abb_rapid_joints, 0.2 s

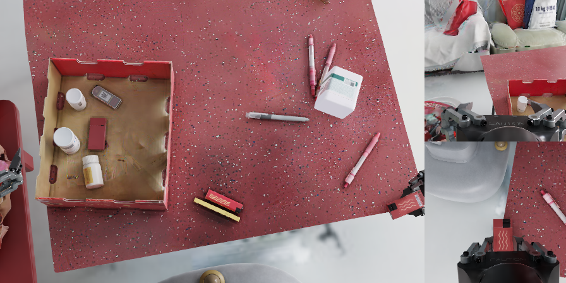R joints 21 2 -99 99 2 9 -43, 214 -424 37, -6 24 -97, 98 19 -1, 34. L joints 101 -41 -54 -126 -52 32 1, 425 334 242, 80 -20 -56, -24 -97 0, 101. Camera 110 0 1279, 24 -4 -97, -18 -98 0
T_ROB_R: MoveAbsJ [21.2,1.6,-99.3,98.8,2.4,8.7,-42.6], vmax, fine, tool0;
T_ROB_R: g_MoveTo 33.9;
T_ROB_L: MoveAbsJ [100.9,-40.8,-54.4,-125.7,-51.8,31.6,0.7], vmax, fine, tool0;
T_ROB_L: g_MoveTo 101.0;

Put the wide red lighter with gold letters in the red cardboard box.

T_ROB_R: MoveAbsJ [24.4,2.8,-96.1,105.3,6.3,0.4,-46.9], vmax, fine, tool0;
T_ROB_R: g_MoveTo 20.2;
